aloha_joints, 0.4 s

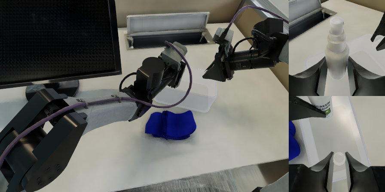R joints -14 107 81 -38 -49 -57, 430 -302 140, 46 67 -59, 82 -57 0, 21. L joints -49 141 99 41 -1 0, 461 -204 143, 68 -74 -2, -74 -68 0, 36. Camera 58 -6 576, 55 -11 -83, -12 -99 6
[-0.848, 2.456, 1.728, 0.707, -0.015, -0.002, 0.41, -0.241, 1.862, 1.413, -0.665, -0.857, -0.990, 0.24]

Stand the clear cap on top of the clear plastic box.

[-0.849, 2.455, 1.726, 0.701, -0.017, 0.000, 0.00, -0.248, 1.905, 1.377, -0.618, -0.892, -1.020, 0.00]
